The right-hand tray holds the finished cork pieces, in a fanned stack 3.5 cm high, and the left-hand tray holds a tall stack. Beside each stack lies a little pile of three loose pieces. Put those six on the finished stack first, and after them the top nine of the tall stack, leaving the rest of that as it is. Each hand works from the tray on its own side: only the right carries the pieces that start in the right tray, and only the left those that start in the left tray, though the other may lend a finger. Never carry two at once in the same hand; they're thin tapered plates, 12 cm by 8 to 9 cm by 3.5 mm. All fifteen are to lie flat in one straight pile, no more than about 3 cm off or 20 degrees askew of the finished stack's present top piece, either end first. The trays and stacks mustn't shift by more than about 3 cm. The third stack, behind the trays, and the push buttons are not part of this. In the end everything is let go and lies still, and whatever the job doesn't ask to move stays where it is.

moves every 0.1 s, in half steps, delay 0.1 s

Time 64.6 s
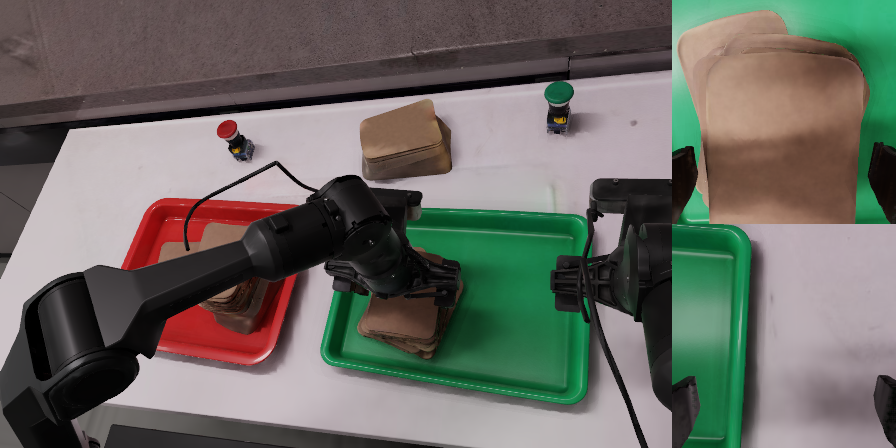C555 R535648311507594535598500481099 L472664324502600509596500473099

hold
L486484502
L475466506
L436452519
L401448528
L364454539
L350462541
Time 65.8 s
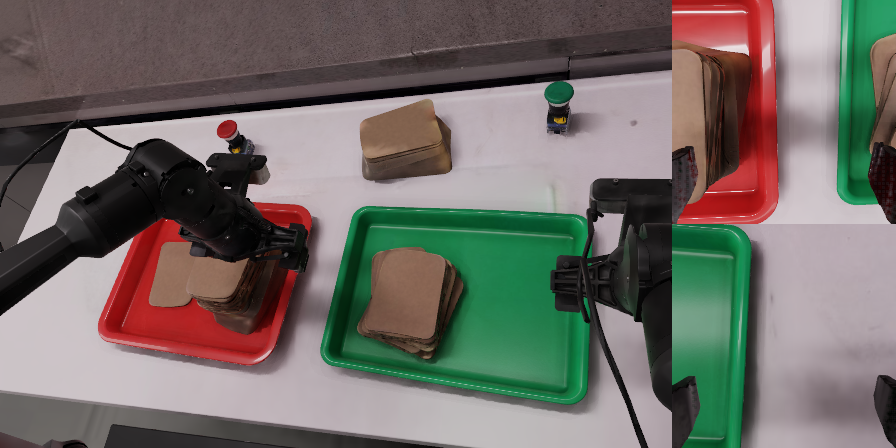C555 R535648311507594535598500481099 L425646336502599511596501473099

L348500541496502501500
L348508541
L348516541496500501500
L352534539
L356550540
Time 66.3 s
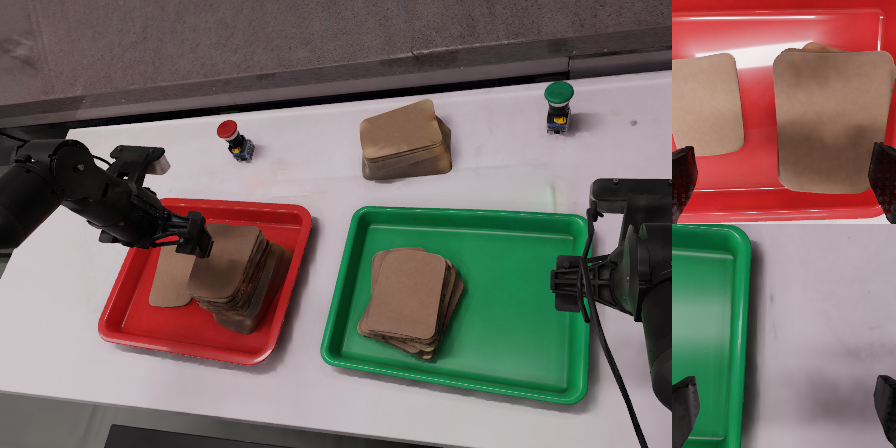C555 R535648311507594535598500481099 L392644344501599512596502474099

L390586535
L421618529494500497500
L460624520495500497500
L484616514
L495590511
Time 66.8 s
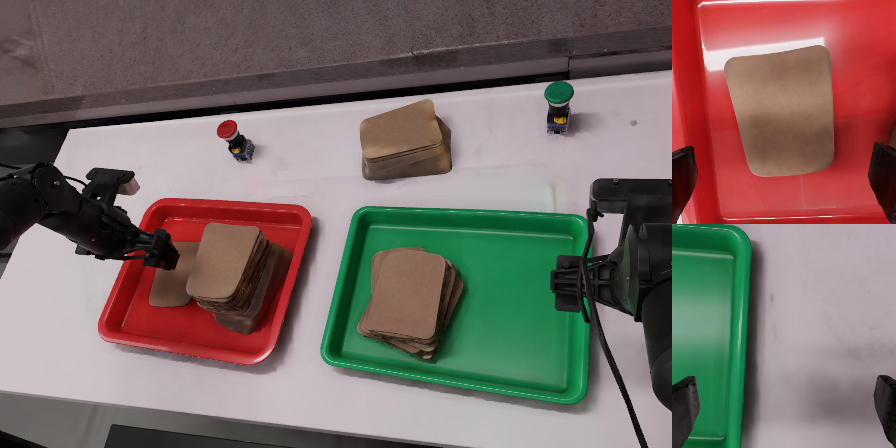C555 R535648311507594535598500481099 L376662349501599511596503472099

L499570508497496494500
L501546504495496495500
L500532502495496497500
L500524500495496497500
L500522500495496497500
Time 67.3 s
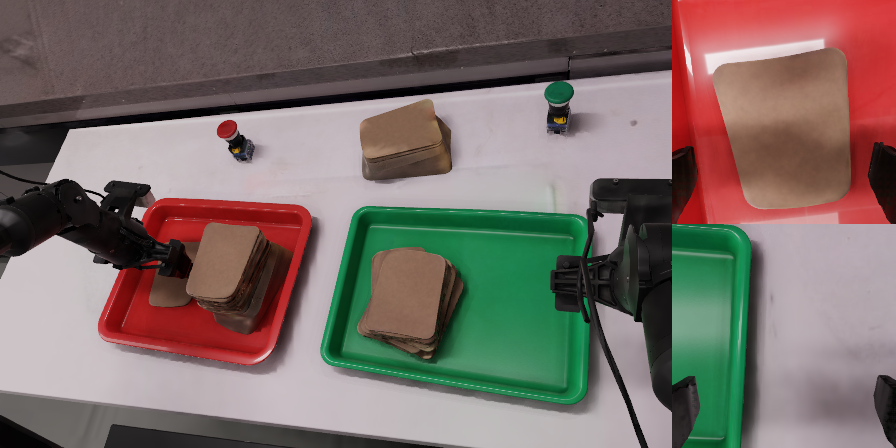C555 R535648311507594535598500481099 L375668350501599512596503472099

L500522500495496497500
L500522498495496497500
L500516498495496497500
L500510500
L500504500
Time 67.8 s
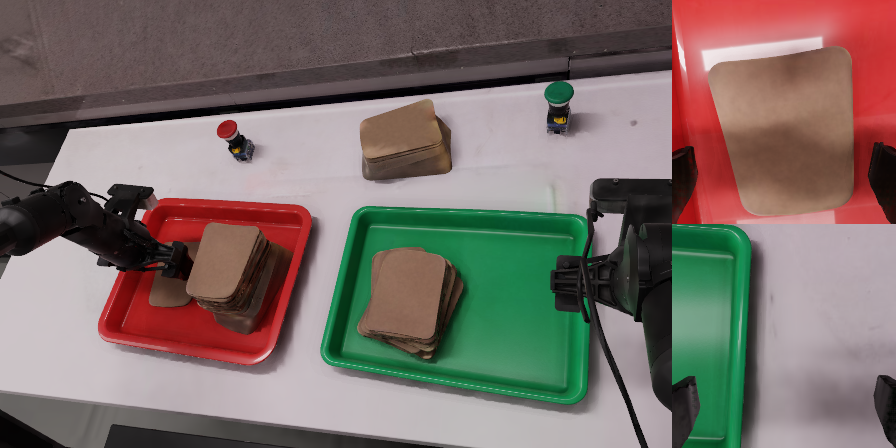C555 R535648311507594535598500481099 L375670350502599510596501473099

hold
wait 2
L502504502502494500500
L502510500502486500500
L504516499502480500500
L505524495500478498500
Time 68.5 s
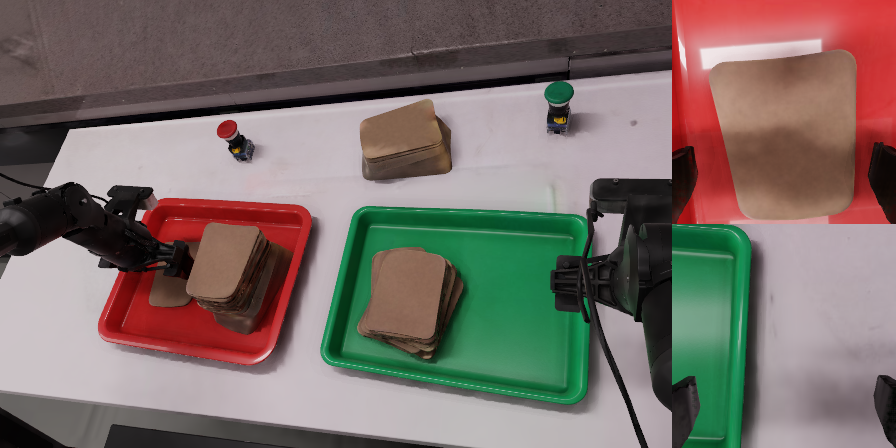C555 R535648311507594535598500481099 L375672350502599511598500479099

L503524495498484500500
L503524495498490500500
L504518497
L504514497
L506510497
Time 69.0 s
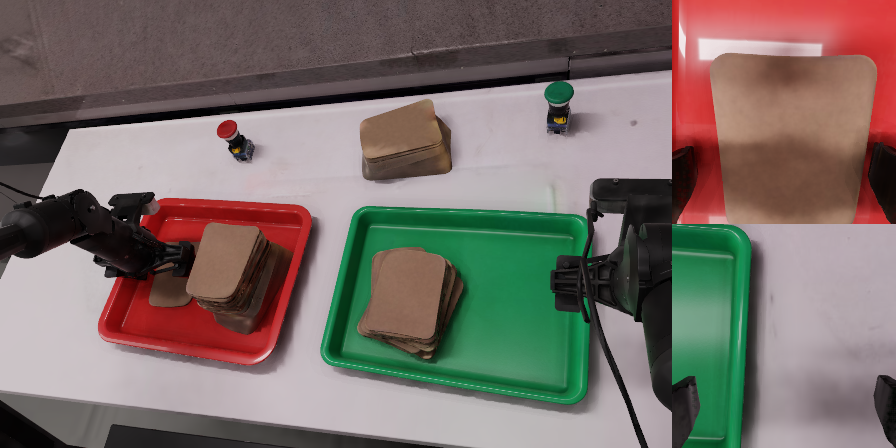C555 R535648311507594535598500481099 L375675350502599510599500488099

L505508495
L505506495
L505506495
L505504495
L503504495
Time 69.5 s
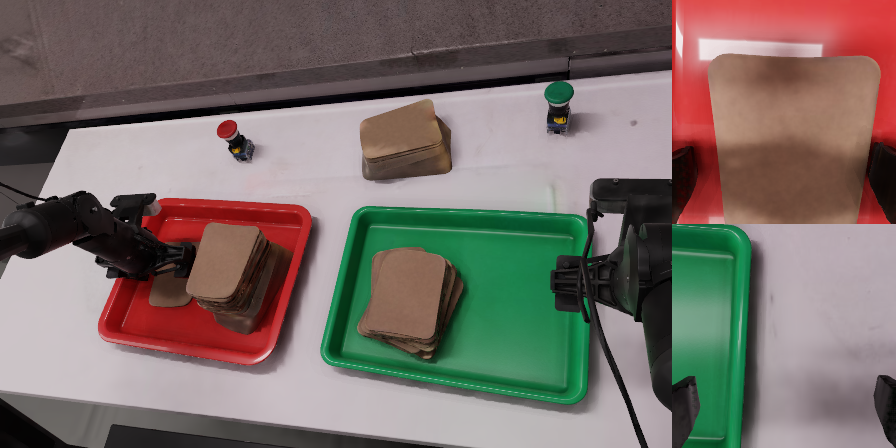C555 R535648311507594535598500481099 L375676350502599510599500488099

L504504497
L502502498
hold
hold
hold
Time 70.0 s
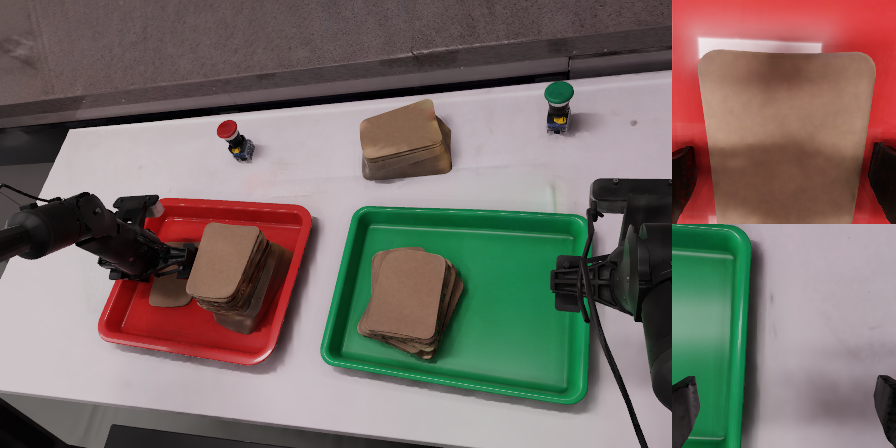C555 R535648311507594535598500481099 L376677349502599510599500488099

hold
L498500500500500500478
L500500500500500500478
L500500500500500500489
L500500500500500500494
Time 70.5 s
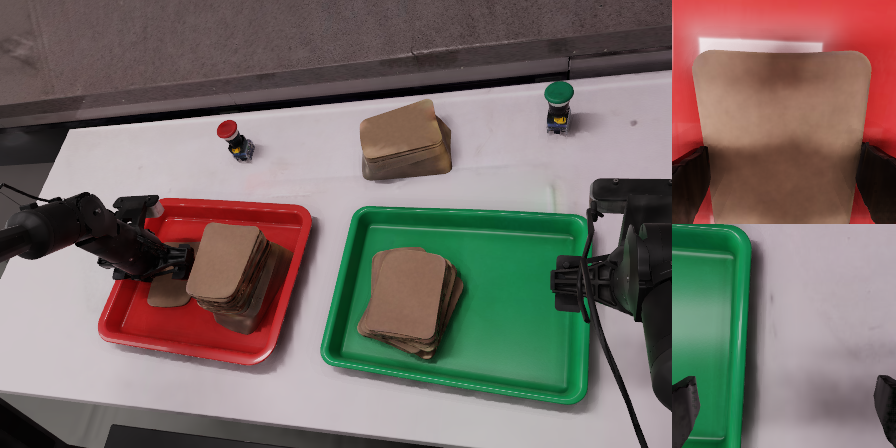C555 R535648311507594535598500481099 L376677349501599510599500487084

L500500500500500500494
L500500500500500500494
L500482500500500500504
L500466500
L500456500
L499448504
L499460504
L499474504
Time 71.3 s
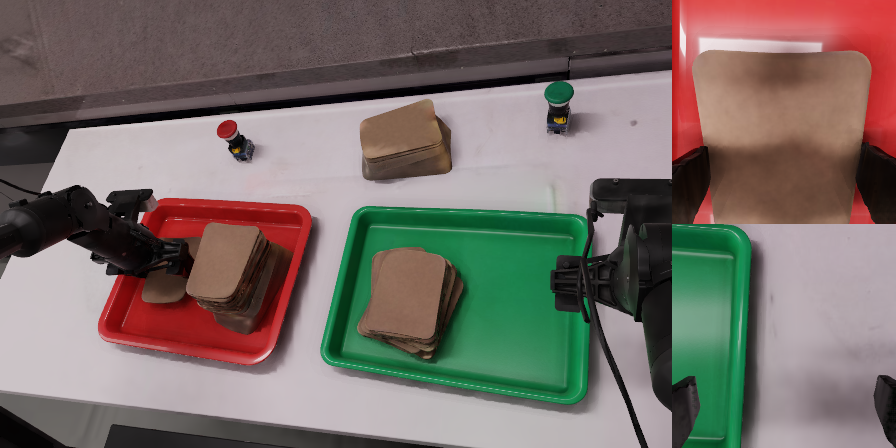C555 R535648311507594535598500481099 L376672349501599510599500487084

L498486502
L498488502
L499488504
L499488504
L499490504
L498494502
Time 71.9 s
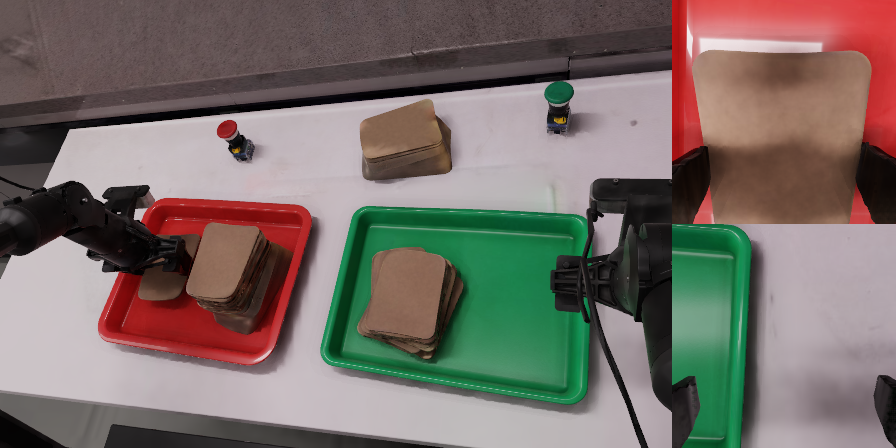C555 R535648311507594535598500481099 L376670350501599510599500487084

hold
hold
hold
L502472500
L502446500
L529416492500504500500
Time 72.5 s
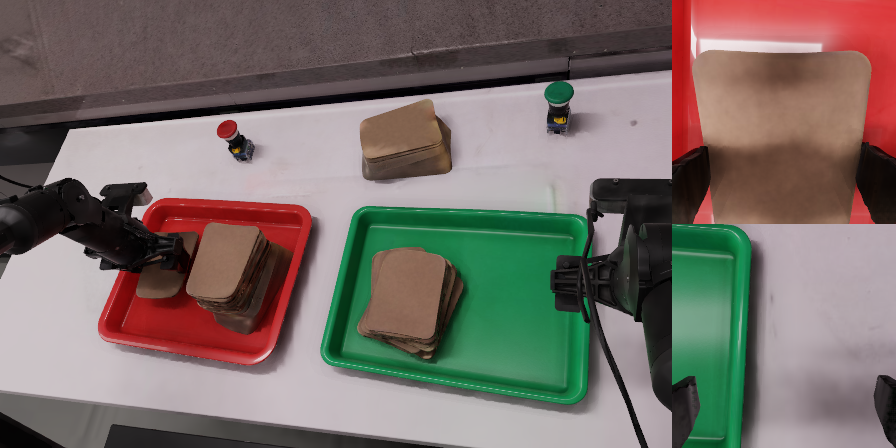C555 R535648311507594535598500481099 L376666350501599511599500487084

L554400484500506500500
L601420470498510498500
L634446459498510498500
L653474453496510499500
L659488454498508498500
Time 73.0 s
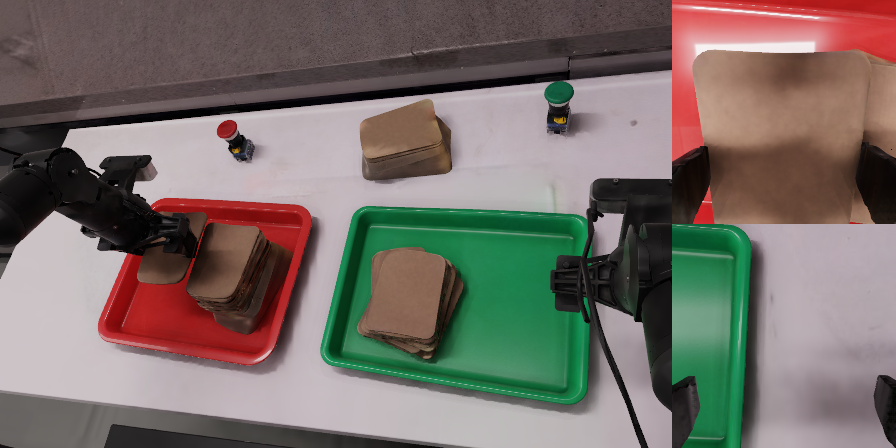C555 R535648311507594535598500481099 L397650344503599510598499480084

L657498456498506498500
L657504456498504500500
L657512456498504500500
L657520454
L655524454496504503500
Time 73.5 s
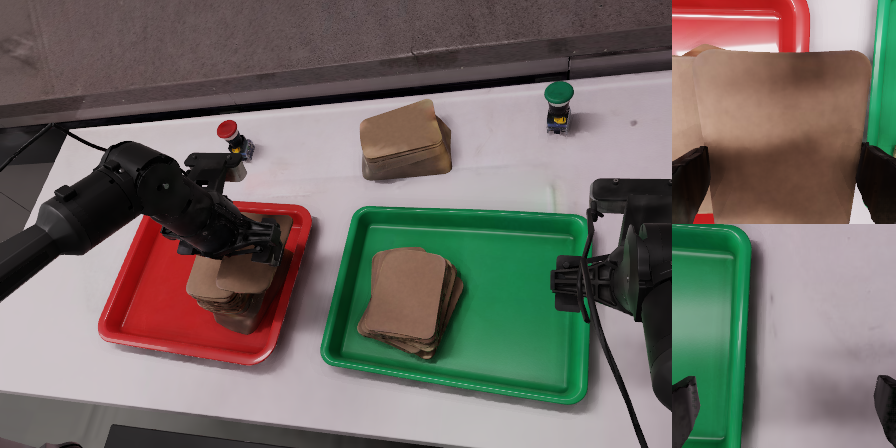C555 R535648311507594535598500481099 L431649335505599511597498475084

L656526456
L650530457498504502500
L642534458
L620536465498502502500
L601536470
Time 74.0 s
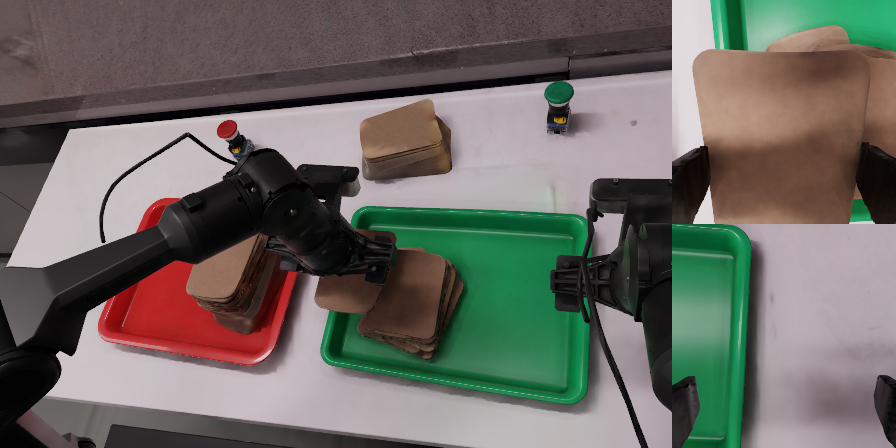C555 R535648311507594535598500481099 L461654328505599510596498472084

L568536479
L544536486
L521526493
L510516501
L506506503
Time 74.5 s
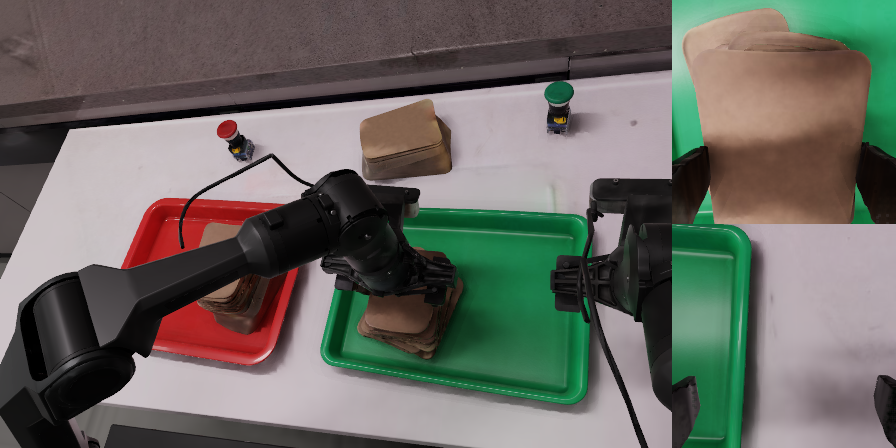C555 R535648311507594535598500481099 L472663323502600507596500473084

L505502503
L504500501504504497517
L502498502504504497517
L500498500502504500510
hold
